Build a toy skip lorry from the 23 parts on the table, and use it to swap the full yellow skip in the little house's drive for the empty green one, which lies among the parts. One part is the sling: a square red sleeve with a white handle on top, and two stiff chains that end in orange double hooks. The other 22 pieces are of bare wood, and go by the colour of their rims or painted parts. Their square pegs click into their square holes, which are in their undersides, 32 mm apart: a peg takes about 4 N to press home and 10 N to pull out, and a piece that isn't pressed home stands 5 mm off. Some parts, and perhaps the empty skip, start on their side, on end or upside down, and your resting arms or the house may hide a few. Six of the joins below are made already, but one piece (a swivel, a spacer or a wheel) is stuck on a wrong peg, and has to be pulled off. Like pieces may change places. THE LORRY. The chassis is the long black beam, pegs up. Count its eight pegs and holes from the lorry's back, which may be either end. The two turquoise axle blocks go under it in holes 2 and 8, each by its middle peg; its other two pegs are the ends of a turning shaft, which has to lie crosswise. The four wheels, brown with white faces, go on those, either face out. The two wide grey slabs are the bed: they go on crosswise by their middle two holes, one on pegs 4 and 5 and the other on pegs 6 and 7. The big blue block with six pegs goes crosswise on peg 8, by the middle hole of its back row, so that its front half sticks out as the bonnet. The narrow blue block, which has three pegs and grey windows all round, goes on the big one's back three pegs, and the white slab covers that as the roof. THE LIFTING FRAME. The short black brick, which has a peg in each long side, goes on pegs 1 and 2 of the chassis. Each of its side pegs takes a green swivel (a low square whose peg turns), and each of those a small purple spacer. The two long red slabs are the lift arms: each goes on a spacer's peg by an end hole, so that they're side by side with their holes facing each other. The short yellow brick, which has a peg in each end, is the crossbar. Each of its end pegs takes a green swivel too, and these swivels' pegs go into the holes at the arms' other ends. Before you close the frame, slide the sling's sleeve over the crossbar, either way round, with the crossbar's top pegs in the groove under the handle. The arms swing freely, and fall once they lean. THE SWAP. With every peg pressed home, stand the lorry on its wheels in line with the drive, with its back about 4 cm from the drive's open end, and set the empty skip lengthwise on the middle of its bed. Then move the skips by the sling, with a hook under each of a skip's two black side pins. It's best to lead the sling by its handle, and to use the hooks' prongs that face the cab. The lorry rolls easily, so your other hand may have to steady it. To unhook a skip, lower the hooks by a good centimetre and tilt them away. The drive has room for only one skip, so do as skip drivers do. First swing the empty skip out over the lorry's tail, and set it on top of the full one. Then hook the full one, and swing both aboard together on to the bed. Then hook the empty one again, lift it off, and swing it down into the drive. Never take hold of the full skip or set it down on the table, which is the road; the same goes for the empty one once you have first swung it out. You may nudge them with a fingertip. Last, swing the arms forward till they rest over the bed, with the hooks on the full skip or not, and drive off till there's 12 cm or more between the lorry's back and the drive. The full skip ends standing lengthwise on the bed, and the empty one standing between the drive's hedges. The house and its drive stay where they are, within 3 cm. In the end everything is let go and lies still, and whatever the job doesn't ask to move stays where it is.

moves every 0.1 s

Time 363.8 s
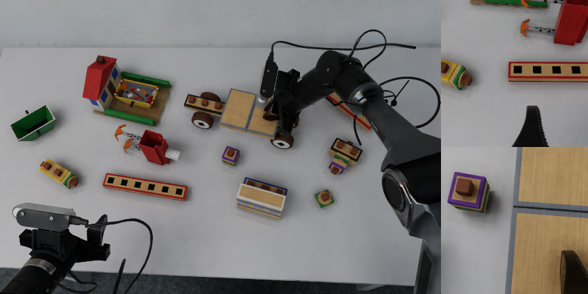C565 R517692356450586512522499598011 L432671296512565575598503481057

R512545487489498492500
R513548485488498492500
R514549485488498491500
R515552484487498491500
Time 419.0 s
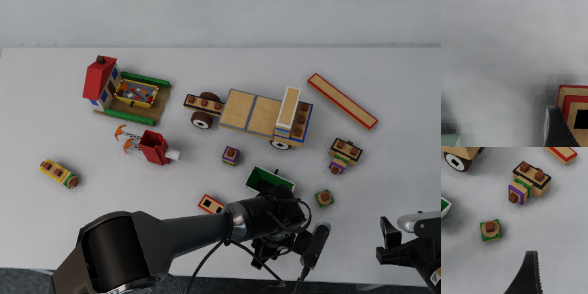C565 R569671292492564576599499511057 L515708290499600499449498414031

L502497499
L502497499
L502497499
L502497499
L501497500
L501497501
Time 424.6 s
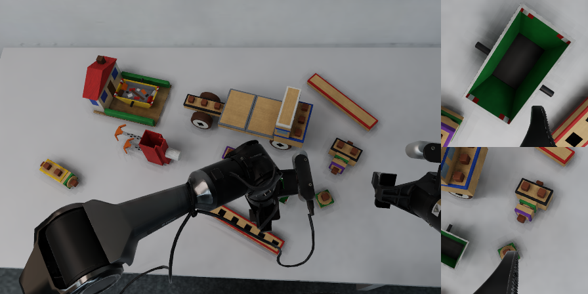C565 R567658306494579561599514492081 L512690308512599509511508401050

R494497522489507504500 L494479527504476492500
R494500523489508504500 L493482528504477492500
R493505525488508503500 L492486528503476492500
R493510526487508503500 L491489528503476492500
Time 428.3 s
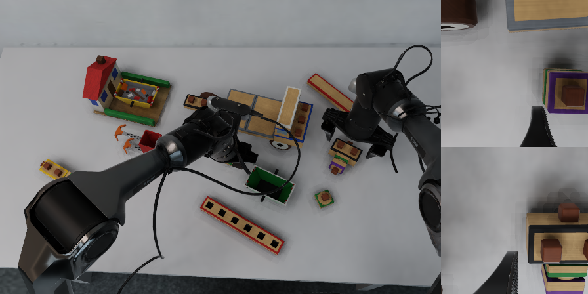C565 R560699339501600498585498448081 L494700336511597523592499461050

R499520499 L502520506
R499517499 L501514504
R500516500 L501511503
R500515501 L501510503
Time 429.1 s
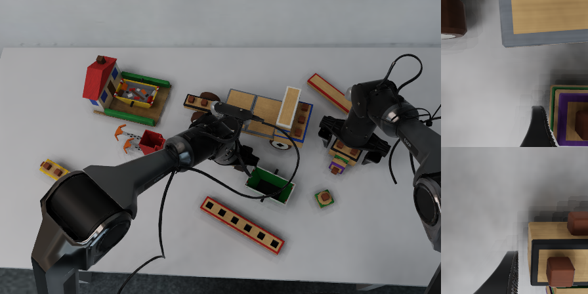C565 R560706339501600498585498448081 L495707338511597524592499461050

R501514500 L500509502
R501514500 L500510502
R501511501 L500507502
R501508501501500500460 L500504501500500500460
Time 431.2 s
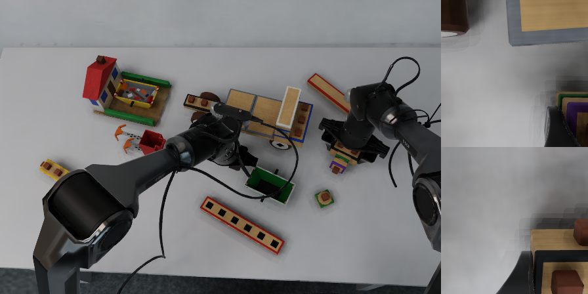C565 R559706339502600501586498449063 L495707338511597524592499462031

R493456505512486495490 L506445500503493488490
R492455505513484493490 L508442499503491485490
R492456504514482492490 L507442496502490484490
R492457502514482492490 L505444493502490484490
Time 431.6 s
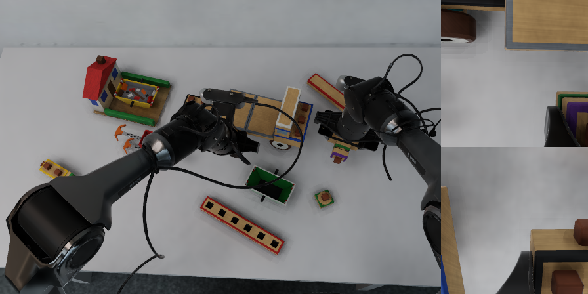C565 R556693341508598516593498464063 L497690338523593529594486470031

R492456501515482492490 L503445490501490484490
R491455501515482492490 L502447488501491484490
R490454501516481493490 L501448486500491483490
R490454501517481493490 L500449485500492483490
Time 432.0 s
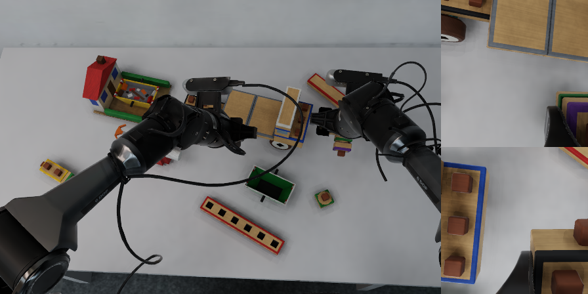C565 R553680340512594533598494483063 L498673336536587534593470479031

R489455500517482493490 L499451483500492483490
R489456499517482492490 L499453482499493483490
R488459498517482492490 L499458481498493484490
R488461497517481492490 L499461481498493484490
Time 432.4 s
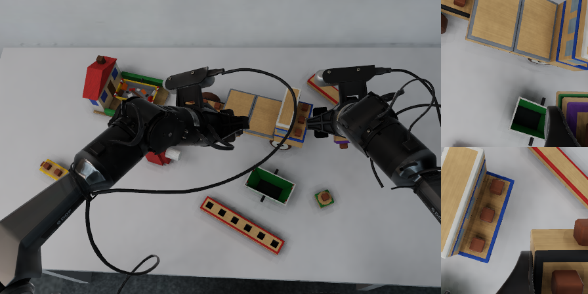C565 R549668339511586550599487501063 L497658331548579538588453488031

R487465497516481491490 L499466481497493484490
R485467497515480491490 L499469481496493484490
R484470496515480491490 L499471483496493484490
R483471495515480491490 L499471484497493484490
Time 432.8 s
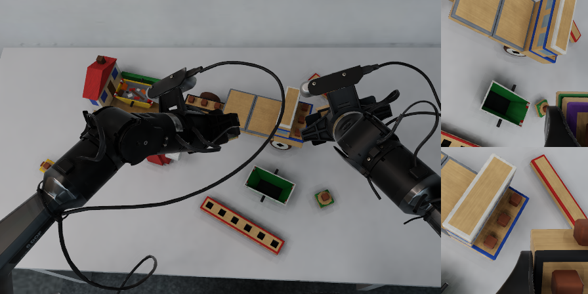C565 R544660338507576564595475520063 L496650325556573538580440498031

R482473494515481491490 L500474485496493484490
R481474493514481491490 L500476485496493484490
R480479492514480490490 L501481487494493484490
R478482492513479490490 L501485488493493485490
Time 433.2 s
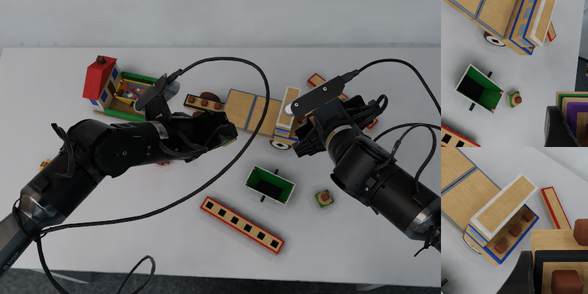C565 R538655335499567574585461536063 L495645321564567539569429509031

R477487491512479490490 L502490490492492485490
R475490490511479490490 L502494492492492486490
R474494489510479490490 L503497494491492486490
R474496488510479490490 L503498495490492487490
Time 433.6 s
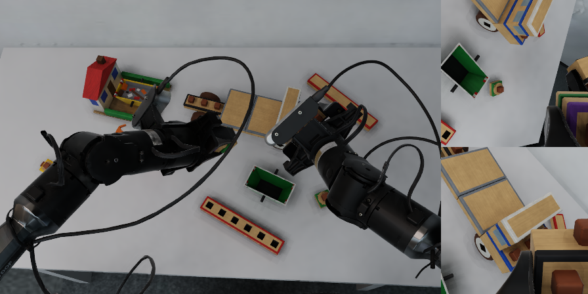C565 R530655332489561579569448550063 L496645318568562538558422523031

R474497486510479490490 L503499495489491487490
R474498484510479491490 L503500495488490487490
R474499483509479491490 L504502496487490487490
R476498483509480492490 L505503497486490487490
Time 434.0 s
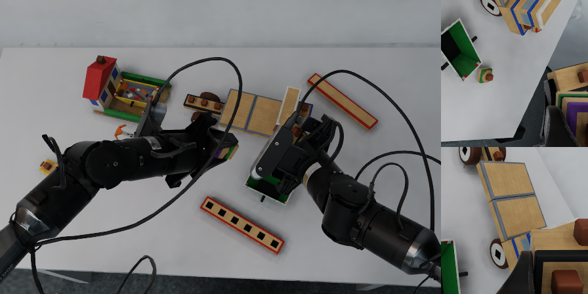C565 R522658327477557579549437560063 L497648317571560536545421541031

R483496488507486494490 L505500498490493490490
R486495490506488496490 L506501499490494491490
R488495490505489497490 L507502499489494492490
R488495490505489497490 L507505500489494492490
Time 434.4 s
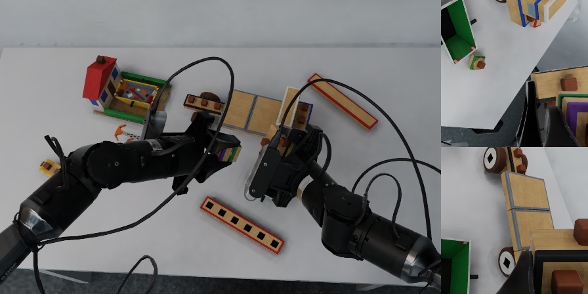C565 R517660323469556577537432564063 L498649316573558535535424554031

R491494493504492498490 L505504500492496494490
R492493495504495499490 L506503500494497495490
R493492496504496499490 L506502500495497496490
R492491495503496499490 L507502501495497496490
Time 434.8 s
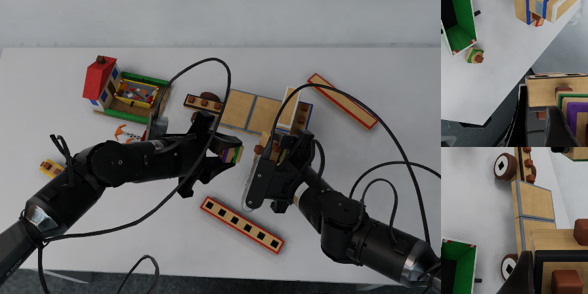C565 R514660321465555576530429564063 L499651317574558534529426561031

R493492496503496500490 L508503500495498496490
R493493496503496499490 L509503499495499496490
R493493497502497500490 L508502498496499497490
R495493498 L506500498498500498490
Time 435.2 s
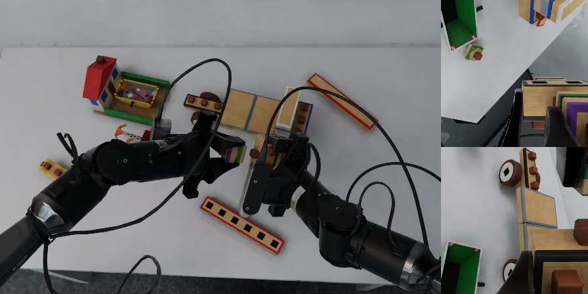C565 R512660319463554575526428565063 L500653317575558533526429565031

R497493500 L505499499
R498493501 L504498499
R498493501 L504498498
R498493501 L504498498
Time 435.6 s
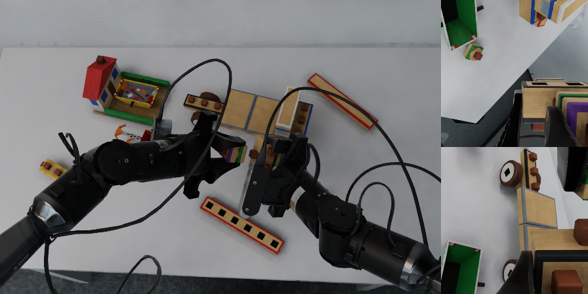C565 R512660319463554575526428565063 L501653317575558533526429566031

R498493501 L504498498
R499494501 L503498499
R499496500 L502498499
R500497500 L501498500
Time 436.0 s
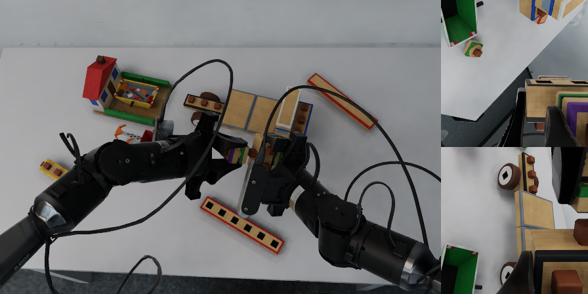C565 R511659319462554576526428564063 L501653317575557533525429566031

R500498500
hold
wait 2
R499498500
R496497500500501499490
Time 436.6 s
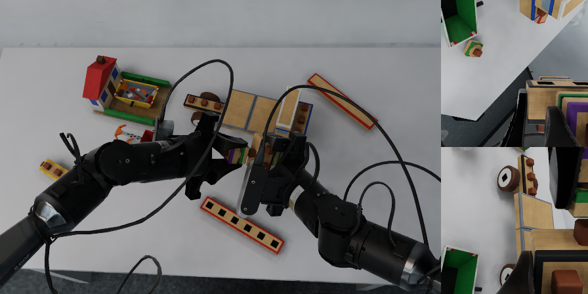C565 R510658319461553575526428564063 L501653317575557533525429566031

R495497500
R497499501
R498503501
R497503501
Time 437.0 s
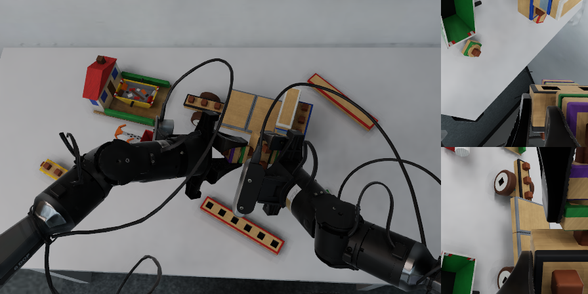C565 R510656319462553576527428563063 L501652317575557533525429565031

R496503500
R496503500
R496503500
R496503500
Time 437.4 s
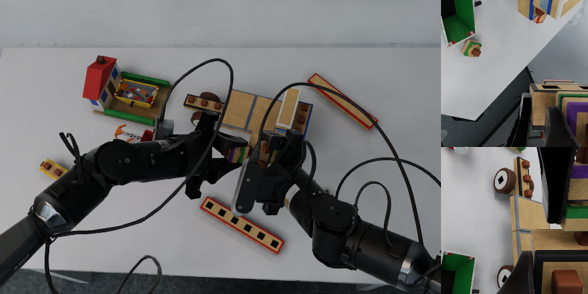C565 R510657319464553576527427563063 L501652317575557533525429565031

R496503500
R497502499
R498501499
hold
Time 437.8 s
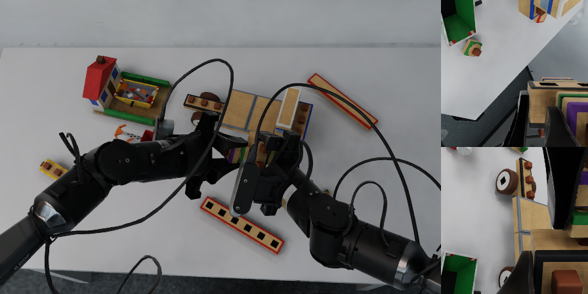C565 R509657319463554576526427564063 L501652317575557533525429565031

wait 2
R497498499500499501490 L501502499
R493496498500498502490 L502503499499500500490
R491494497501497502490 L502504498
R489492496501497503490 L502505498498501501490
R486490495501496504490 L503507497
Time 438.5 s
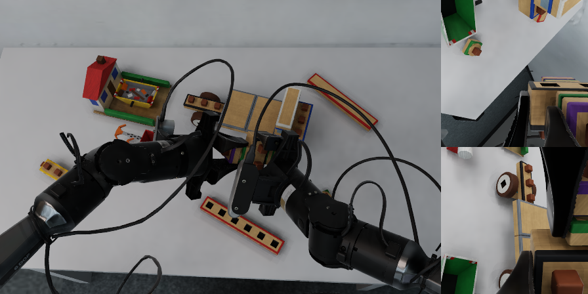C565 R508657319462553576526428564063 L502653317576557532526429565031

R484488494501495504490 L503508496497501501490
R482486493502494505490 L504508496497502501490
R481485493502493506490 L505509495497502501490
R481485492502493506490 L504509495497502501490
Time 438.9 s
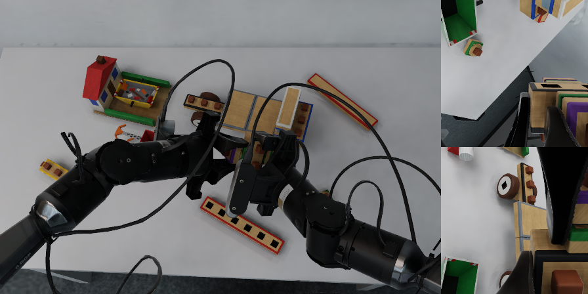C565 R507656319463554576526428564063 L502653317575557532526429566031

R479483491502492507490 L505509495497502501490
R476481491503492507490 L505510494496503501490
R475480490503491507490 L505511494496503501490
R473478489503490508490 L506512493496503502490
R471477488503489509490 L507512493496503502490
R469475487503489509490 L507512492496503502490
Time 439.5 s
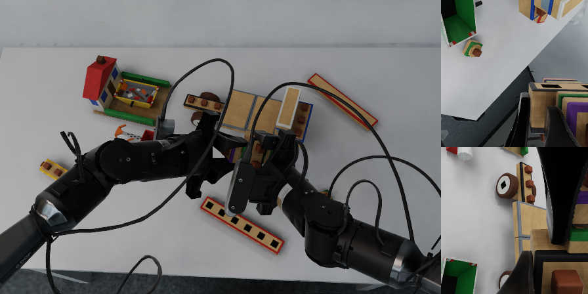C565 R507656319463554576526427564063 L502653317575557532526429565031

R470476487503489509490 L507513492495503502490
R470476486503489510490 L507513492495503501490
R470476486503488510490 L507513491495503501490
R470477486503488510490 L507513492496503502490
R470477486503488510490 L507513492495503502490
R470477486503488510490 L507513491495503501490
R470477486503488510490 L507513491495503501490
R470477486503488510490 L507513492495503502490
R479484490502492507490 L505510494497502501490
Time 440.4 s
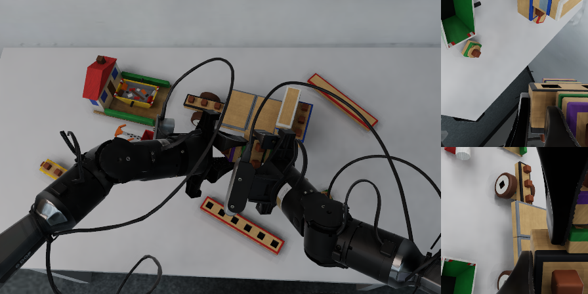C565 R507656319464553576526427563063 L502653317575557533526429565031

R488490494501495504490 L503506496498501501490
R496496498501499502490 L501502498499501500490
R504502502500502499490 L500499499500500500490
R504502502
R503501501
R503501501 L500501499499500500527
R503501501 L500501499499500500527
R503501501 L500501499499501500522
R503501501
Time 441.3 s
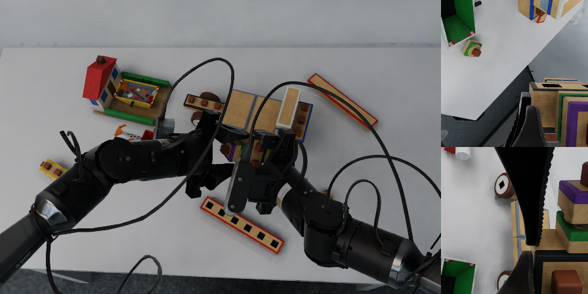C565 R507656319464553576526427563063 L502653317576557532526429566057

R503501501
R502501501
R502501501
R502501501 L494494498
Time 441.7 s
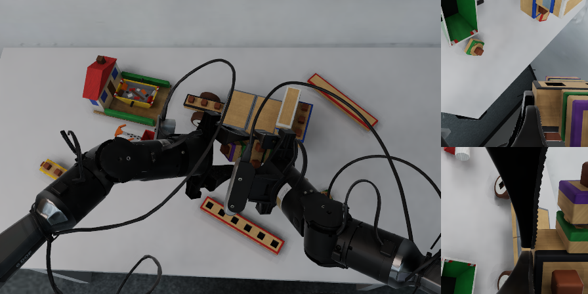C565 R507656319464553576527427563063 L502653317576558531527429565057

L487489495
L479483491
L474478488
R503499500497503504490 L477477488504500501500
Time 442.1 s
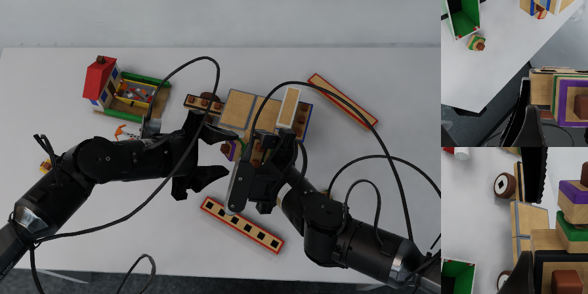C565 R507656320464553576527427563063 L496648314576557531527429566057

R504497500494507509490 L481478488507502501500
R506494500490510514490 L487479490509503502500
R507490500488513517490 L490480491511504502500
R507486500488514519490 L492481492512504502500
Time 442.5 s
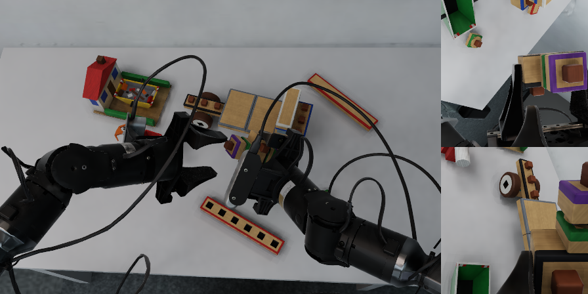C565 R508656319465557575542438567063 L492642311577555533530424558057

R507485499488514520490 L492482492513504502500
R506485499488514520490 L492482492513504502493
R505485498488513521490 L492482492513504502493
R504484498487513521490 L492482491512504503500
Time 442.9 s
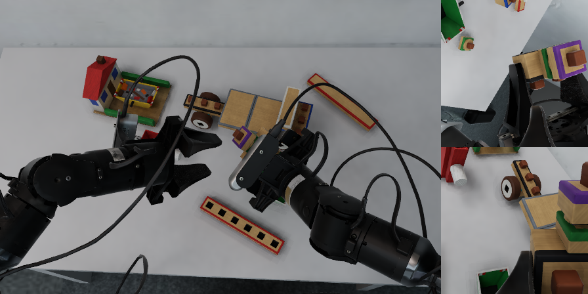C565 R510653318465559572563457565063 L490636309578552536533418546051

R504484497487513521490 L492482491513504503500
R503484496487513520490 L492482491513504503500
R503484495487512520490 L492482490513504502500
R502483495488512521490 L492482490513503502500
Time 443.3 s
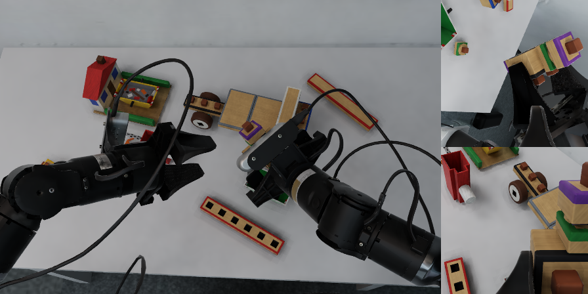C565 R511650317463562569578481559063 L488631306579548538537413534051

R501482495488512521490 L491482490513503503500
R500481494487511521490 L491483490513503503500
R499481494487511521490 L491483489513504503500
R498482493487510521490 L492485490513503503500
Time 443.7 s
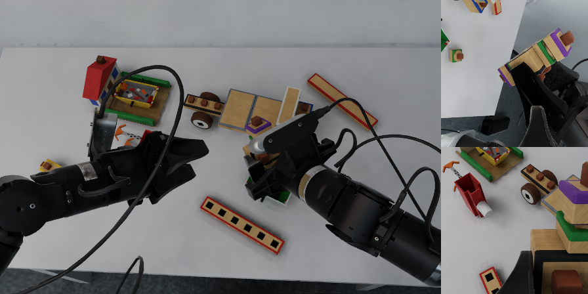C565 R511647315459564565587507549063 L486626303580545541540411521051

R497483493486510521490 L492486491513503503500
R496484493486510521490 L492488492513502504500
R495485493486510520490 L492490493513502504500
R494486493485510520490 L492492494512502504500
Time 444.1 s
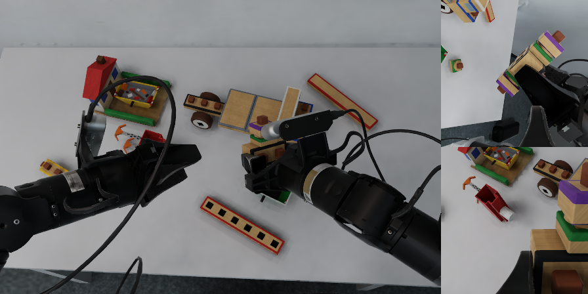C565 R510645312453565560588531535063 L484623300579542544543410508051

R493487493485509520490 L493493496511502504500
R491488494484509520490 L493497497510502505500
R490488494484509519490 L494499498510502505500
R489489495484509519490 L494501499509501505500
